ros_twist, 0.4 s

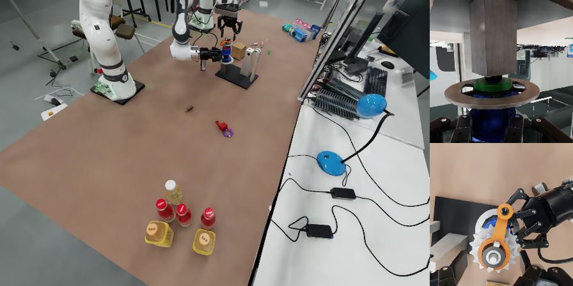R 434 -19 248, 0 1 -100, -100 -5 0, 73. L 433 -22 141, 88 48 0, -48 88 0, 40. Camera 834 -1081 767, -20 53 -83, 89 44 6

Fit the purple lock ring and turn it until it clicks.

right_twist: {linear: {x: 0.059, y: -0.113, z: 0.033}, angular: {x: -0.01, y: 0.00, z: 0.20}}
right_gripper: {position: 0.079}
left_twist: {linear: {x: 0.000, y: 0.000, z: 0.000}, angular: {x: 0.00, y: 0.00, z: 0.00}}
left_gripper: {position: 0.000}
